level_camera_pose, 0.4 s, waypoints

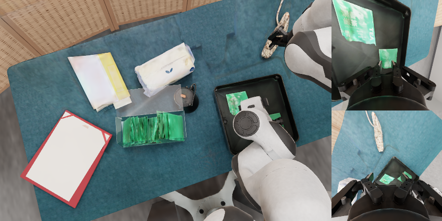R 378 792 337, 1 100 0, 76 -1 -66, 85. L 369 959 133, 49 87 10, 85 -50 19, 30. Camera 1022, 0 98 20, 100 0 0
R594698334501600500576499434085 L592740283549587510585450519030

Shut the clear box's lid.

R594698334501600500575499434085 L589737283549587510585450518030
